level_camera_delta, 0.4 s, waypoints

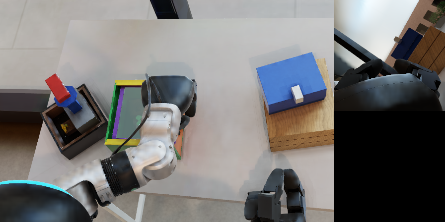R 11 762 236, 12 -39 91, 50 82 28, 20, tips -20 74 128, -20 99 122, -51 43 53. L -147 788 362, 10 99 -5, 31 1 95, 0, tips 18 80 120, 12 81 120, 47 33 51. Camera 854, -20 88 42, 97 23 0

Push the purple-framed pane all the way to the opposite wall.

R500500500500500500506t500500500i500500500 L491501500500500501500t500500500
